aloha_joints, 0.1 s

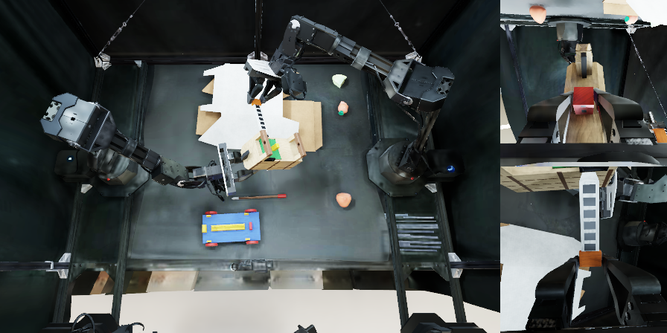R joints -30 17 -22 -140 -85 41, 113 12 262, -48 43 -76, -17 81 56, 28. L joints -18 8 49 142 57 19, -35 6 167, 22 -97 -7, 98 22 0, 23. Camera -315 26 1022, 30 0 -95, 0 -100 0
[-0.306, 0.138, 0.852, 2.487, 0.993, 0.326, 0.36, -0.526, 0.296, -0.376, -2.449, -1.488, 0.724, 0.44]

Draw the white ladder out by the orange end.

[-0.306, 0.138, 0.852, 2.487, 0.993, 0.326, 0.00, -0.615, 0.147, -0.135, -2.305, -1.429, 0.683, 0.40]
